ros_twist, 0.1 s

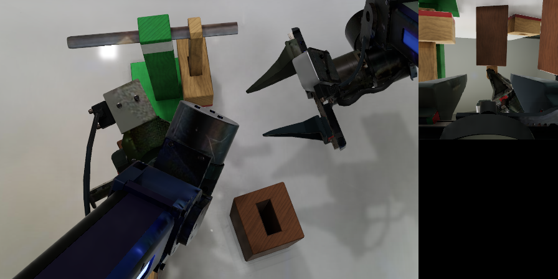R 438 -102 143, -13 96 -26, -99 -13 -1, 61. L 409 55 160, 55 17 -82, -29 96 0, 16. Camera 216 11 802, 28 -5 -96, -18 -98 0

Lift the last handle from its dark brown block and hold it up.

right_twist: {linear: {x: 0.000, y: 0.001, z: 0.005}, angular: {x: 0.00, y: 0.00, z: 0.00}}
right_gripper: {position: 0.062}
left_twist: {linear: {x: 0.000, y: 0.001, z: 0.079}, angular: {x: 0.00, y: 0.00, z: 0.00}}
left_gripper: {position: 0.000}
